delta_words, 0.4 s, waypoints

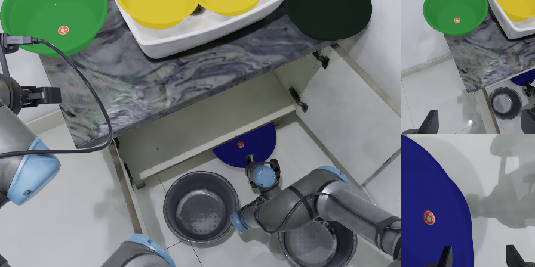R 207 1863 682, -6 90 42, 13 43 -90, 62. L -311 730 402, -3 87 48, 100 -1 7, 87. Camera 1160, 0 91 41, 100 0 0

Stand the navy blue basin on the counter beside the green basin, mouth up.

R down 18 away 6 tipaway 0 close 1 L open 1
